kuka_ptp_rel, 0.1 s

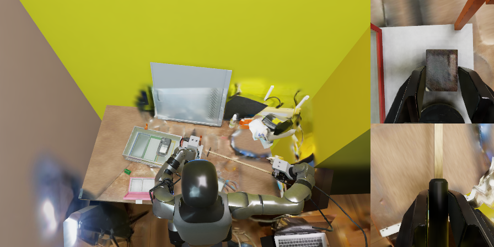R joints 11 -92 10 34 44 -25 74, 160 -374 111, 18 38 -91, 90 -44 -1, 18. L joints -55 17 -32 14 -83 65 61, 327 9 32, 46 -16 -87, -32 -95 0, 36. Camera -143 41 1156, 50 1 -87, -3 -100 -2

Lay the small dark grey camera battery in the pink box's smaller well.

R: GRIP(0.0)
L: PTP_REL {A1 -0.89, A2 -0.29, A3 2.92, A4 -1.63, A5 -5.74, A6 3.19, A7 6.98}
L: GRIP(0.0)
